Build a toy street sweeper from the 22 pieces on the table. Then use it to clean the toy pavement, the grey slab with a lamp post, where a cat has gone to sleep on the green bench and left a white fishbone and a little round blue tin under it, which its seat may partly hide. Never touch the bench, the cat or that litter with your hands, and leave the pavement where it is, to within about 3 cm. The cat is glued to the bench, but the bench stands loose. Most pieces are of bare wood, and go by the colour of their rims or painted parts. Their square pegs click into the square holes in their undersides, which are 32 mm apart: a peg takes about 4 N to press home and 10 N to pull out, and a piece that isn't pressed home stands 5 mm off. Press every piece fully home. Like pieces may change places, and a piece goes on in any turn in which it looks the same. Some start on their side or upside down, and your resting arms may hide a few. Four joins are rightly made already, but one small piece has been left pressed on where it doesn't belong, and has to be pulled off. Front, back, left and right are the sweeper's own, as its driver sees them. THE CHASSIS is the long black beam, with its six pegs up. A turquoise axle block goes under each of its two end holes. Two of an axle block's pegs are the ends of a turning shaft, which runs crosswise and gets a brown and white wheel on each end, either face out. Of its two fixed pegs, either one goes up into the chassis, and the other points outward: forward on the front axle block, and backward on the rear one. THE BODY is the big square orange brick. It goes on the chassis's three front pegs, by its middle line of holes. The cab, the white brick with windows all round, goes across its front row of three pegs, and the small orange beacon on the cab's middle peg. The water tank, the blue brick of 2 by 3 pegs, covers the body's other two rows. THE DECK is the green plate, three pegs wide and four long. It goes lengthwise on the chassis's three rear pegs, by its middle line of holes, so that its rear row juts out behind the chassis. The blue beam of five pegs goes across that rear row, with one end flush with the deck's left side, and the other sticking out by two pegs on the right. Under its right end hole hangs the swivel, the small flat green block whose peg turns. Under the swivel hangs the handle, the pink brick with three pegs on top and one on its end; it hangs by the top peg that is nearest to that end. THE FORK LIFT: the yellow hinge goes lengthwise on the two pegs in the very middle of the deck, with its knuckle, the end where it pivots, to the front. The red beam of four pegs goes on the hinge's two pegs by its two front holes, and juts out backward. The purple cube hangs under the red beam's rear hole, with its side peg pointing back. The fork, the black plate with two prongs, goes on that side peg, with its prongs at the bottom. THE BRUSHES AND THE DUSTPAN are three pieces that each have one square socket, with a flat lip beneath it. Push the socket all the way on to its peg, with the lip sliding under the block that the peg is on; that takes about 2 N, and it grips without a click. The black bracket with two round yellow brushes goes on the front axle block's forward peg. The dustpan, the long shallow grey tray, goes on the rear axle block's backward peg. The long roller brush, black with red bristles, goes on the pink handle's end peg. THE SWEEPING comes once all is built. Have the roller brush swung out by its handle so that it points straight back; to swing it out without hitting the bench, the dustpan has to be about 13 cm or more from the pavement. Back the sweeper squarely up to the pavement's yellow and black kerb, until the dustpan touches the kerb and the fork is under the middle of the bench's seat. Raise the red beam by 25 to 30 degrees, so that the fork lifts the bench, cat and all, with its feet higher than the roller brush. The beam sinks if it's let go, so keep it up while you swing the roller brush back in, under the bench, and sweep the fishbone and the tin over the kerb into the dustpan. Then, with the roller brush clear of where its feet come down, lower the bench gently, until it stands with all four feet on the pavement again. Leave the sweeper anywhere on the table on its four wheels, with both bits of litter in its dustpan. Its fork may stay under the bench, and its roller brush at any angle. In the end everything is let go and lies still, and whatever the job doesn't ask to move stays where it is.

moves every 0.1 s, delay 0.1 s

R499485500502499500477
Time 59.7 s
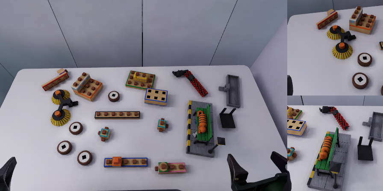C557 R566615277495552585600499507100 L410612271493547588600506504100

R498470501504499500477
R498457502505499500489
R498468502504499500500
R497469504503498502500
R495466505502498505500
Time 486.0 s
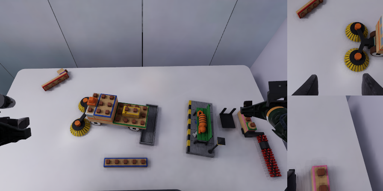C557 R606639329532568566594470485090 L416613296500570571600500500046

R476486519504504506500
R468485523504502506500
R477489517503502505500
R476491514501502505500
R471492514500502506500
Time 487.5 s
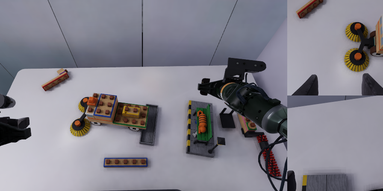C557 R567634342515574566598495483090 L416613296500570571600500500046

R470501497497501505500
R466502495496501505500
R459503494495501506500
R470501496496501504500
R471502493496501504500
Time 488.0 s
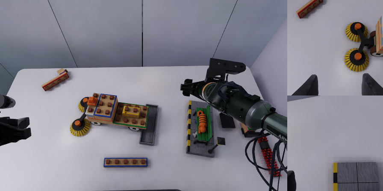C557 R552636341509578562599501484090 L416613296500570571600500500046

R467503490495500504500
R461505487494499505500
R471503491496500504500
R471504489495500503500
R468504486494500502500
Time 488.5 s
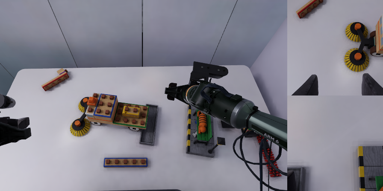C557 R539638337503582557599506486090 L416613296500570571600500500046

R462505482493499503500
R473504486495500502500
R473505485495500502500
R471506482494500502500
R465507477493499502500
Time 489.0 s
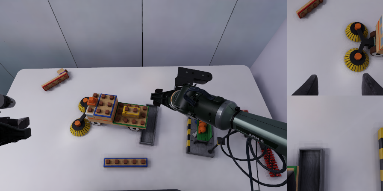C557 R526641331500586550599508487090 L416613296500570571600500500046

R474505483494500501500
R475505481494499501500
R473506478494499500500
R468508473493499500500
R476506479495499500500
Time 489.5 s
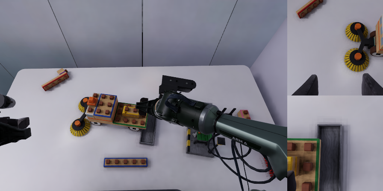C557 R514644322496590543599509490090 L416613296500570571600500500046

R478507478494499500500
R476508475494499500500
R472510470493499499500
R479507477495499499500
R480508476494499499500
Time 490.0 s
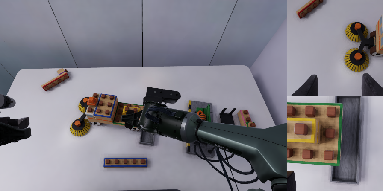C557 R503649312495593535599508493090 L416613296500570571600500500046

R479509473494499499500
R475512468493498498500
R482508475495499499500
R483510474495499498500
R482512472495499498500
